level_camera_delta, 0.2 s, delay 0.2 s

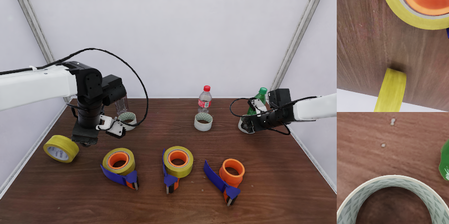R 372 543 572, -19 78 60, 96 1 29, 78. L -260 420 389, -35 92 18, 2 20 -98, 65. Camera 575, 0 63 77, 100 0 0

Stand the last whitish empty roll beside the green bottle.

R500500500500500500494 L418507515479523537501
